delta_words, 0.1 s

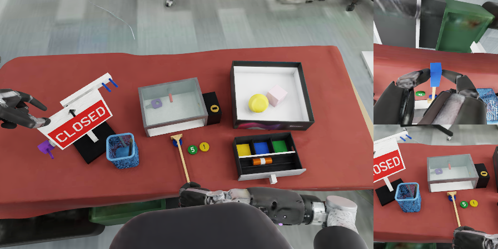R 14 741 139, -20 88 43, -95 -8 -29, 17, tips 19 18 141, 20 61 144, 4 36 88, -12 31 84, -31 31 83. L -341 500 289, 61 75 24, -51 14 85, 31, tips 14 16 141, 13 72 146, 15 37 84, 30 31 80, 47 27 75. Camera 766, -1 89 46, 100 1 0

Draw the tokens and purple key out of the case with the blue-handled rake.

R right 3 down 1 near 9 tipnear 1 close 17t500500500i500500500 L right 0 open 3t500500500i500499500
